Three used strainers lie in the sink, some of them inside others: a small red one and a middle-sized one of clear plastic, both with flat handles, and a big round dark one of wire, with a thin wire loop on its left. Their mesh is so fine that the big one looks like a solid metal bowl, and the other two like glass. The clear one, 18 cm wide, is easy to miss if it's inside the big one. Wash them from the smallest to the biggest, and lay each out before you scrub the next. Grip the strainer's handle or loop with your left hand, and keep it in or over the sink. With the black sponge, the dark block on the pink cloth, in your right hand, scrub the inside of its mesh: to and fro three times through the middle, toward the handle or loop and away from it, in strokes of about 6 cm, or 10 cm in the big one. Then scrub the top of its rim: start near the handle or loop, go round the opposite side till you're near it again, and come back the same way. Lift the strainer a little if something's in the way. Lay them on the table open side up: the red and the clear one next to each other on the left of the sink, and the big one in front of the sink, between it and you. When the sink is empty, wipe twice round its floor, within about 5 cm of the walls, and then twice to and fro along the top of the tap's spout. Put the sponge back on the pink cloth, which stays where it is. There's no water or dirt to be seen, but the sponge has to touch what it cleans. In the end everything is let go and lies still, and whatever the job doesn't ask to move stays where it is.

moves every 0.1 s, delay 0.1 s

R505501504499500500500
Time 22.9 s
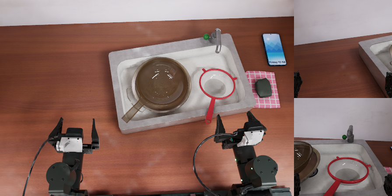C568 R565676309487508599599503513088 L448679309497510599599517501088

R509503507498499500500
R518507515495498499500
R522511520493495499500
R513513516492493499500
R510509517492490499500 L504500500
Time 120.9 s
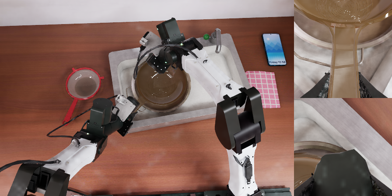C568 R505695370465586536561492579047 L489710326549565558573505432024

R543474512504504498490 L502500498
R548476505502504497490 L502500498
R545476502502504496490 L502500498
R545478495501504496490 L502500498
R544480486500503496490 L502500498
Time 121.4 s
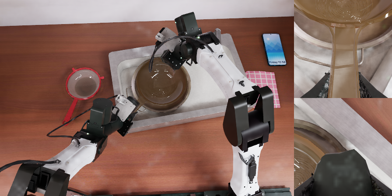C568 R519695373468588535564493576047 L489710326549565558573505432024

R537480486500502497490 L502500498
R536480481502502498490 L502500498
R534480476503502499490 L502500498
R526481480503502499490 L502500498
R522483478504501501490
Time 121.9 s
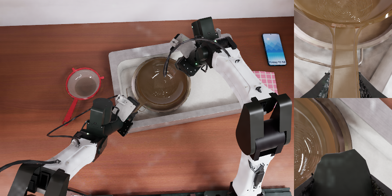C568 R532695364473591531567495574047 L490710326550565558573505432024

R517483471505500502490
R515482472504500502490
R508483471505499503490
R502486468505499503490
R501485468504499503490
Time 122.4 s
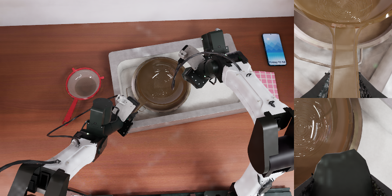C568 R537695353473591531567495574047 L490710326550565558573504432024

R495486468505499504490
R490486466506499504490
R487485469505499504490
R479484472506499505490
R475484475508501506490
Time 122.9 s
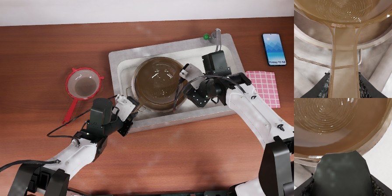C568 R536698338472591529566496575047 L490710326550565557574503433024

R479483479507502505490
R473484483506502505490
R467485488507503505490
R469485490507503505490
R465480496508503506490
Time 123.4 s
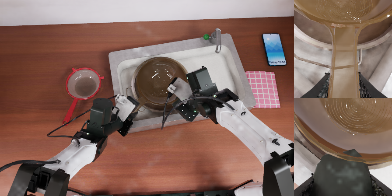C568 R524702326470591528564497577047 L490710326550565557574503433024

R463476503509504506490
R463476506509504506490
R458476513508503504490
R453474520508503502490
R460472524508504501490
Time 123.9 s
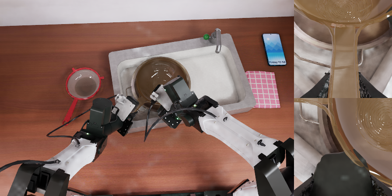C568 R512703323471591529564496577047 L489709326549565558574503433024

R476470522509505502490 L501501498
R489467522510505504490 L502501497
R493454520510504504490 L503501497
R493442520510504504490 L503500497
R495430526511504506490 L501501497
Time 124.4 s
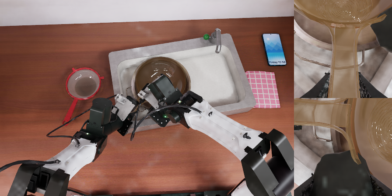C568 R506702323476593526564495577047 L489709327550564558574503433024

R498422532513503507490 L500503498
R496431531514503508490 L499507496
R498447525513502507490 L499507496
R501464513509501505490 L498507497
R501468510509501505490 L498507497498498501490
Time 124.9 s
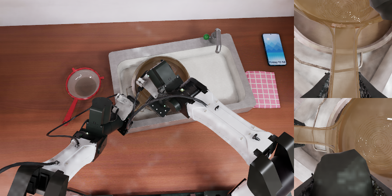C568 R505690328475592529565494575047 L490708327551563558573504431024

R501467510509501505490 L497507497498498501490
R501468510509501505490 L497507497497498501490
R501467510509501505490 L497507497497498501490
R501467510509501505490 L497507498498498501490
R501468510509501505490 L498506498
R501467510509501505490 L497506498
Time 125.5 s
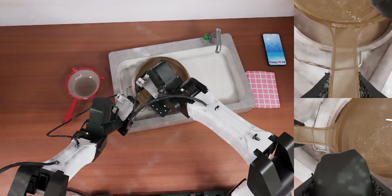C568 R505690328475592529565494576047 L490708326551564558573504431024

R501468510508501505490 L497506498
R501467510509501505490 L498506498
R501467510509501505490 L497506498
R501468510508501505490 L497506498
R501468510508502505490 L498506498
R500467510509502505490 L498506498
R500467510509501505490 L497506498
R500467510509501505490 L497506498
R500467510508501505490 L497506498
R500467510508501505490 L497506498
R500467510509501505490 L497506498
R500467510509501505490 L498506498
R500467510509501505490 L498505499
R500467510509501505490 L498503500
R500467510509501505490 L499503500
R500467510508501505490 L499503500
R500470510508501505490 L498503500
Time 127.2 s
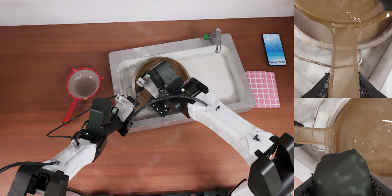C568 R505688328474592531565493575047 L490709326551564558573504431024

R500479507506501503490 L499503500
R500487504503501502490 L499503500
R500489504503501502490 L499503500
R500489504503501502490 L499503500
R504488506503503503490 L499503500
R509488507504504504490 L499503500
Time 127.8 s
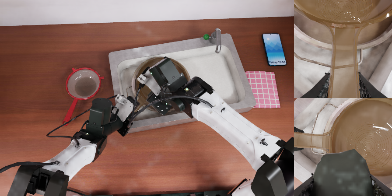C568 R506685329473590534566492575047 L490709326551564558573504432024

R522487510505509507490 L499503500
R532488511505512509490 L499502499
R541493509503515510490
R542497509502516511490
R532499505500513510490
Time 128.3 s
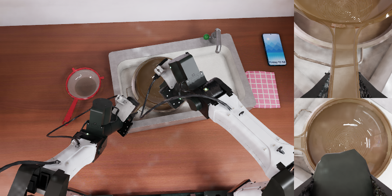C568 R517680336471585545576492564047 L490709326550565558573504432024

R531499504500512510490
R532498505501513511490
R531499504501512510490
R532499504501512509490 L499495500
R534500505501513508490 L498490500
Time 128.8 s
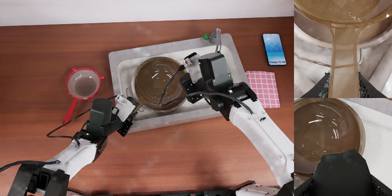C568 R533679341473580553588498548047 L490710326550565558573504432024

R534500506500513507490 L498486500
R535500507501514506490 L496474502
R536500507501514505490 L495462505
R538501507501514504490 L496452507504501498490
R535504507501513503490 L491445511507500498490
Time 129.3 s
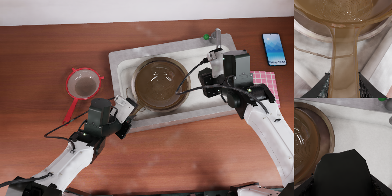C568 R550678346480578560595501530047 L488706322548569553574501432024

R532507506501512503490 L486441511507499497490
R526510503500511503490 L485446509507499498490
R519514501499508502490 L477456507508498499490
R512517500499506502490 L468465504507497499490
R509519499499505502490 L465471502506497500490
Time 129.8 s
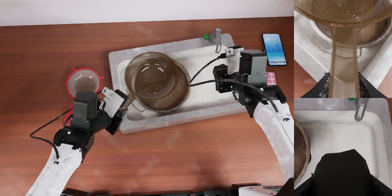C568 R561679349487575565599503517047 L480693323546569556578500437024

R506520498498504502490 L464473502507497500490
R504519497497503501490 L464474501508497500490
R502517497497502501490 L461477500507497501490
R502515497497502501490 L474479501507499501490
R502514497497502501490 L474479501507500501490
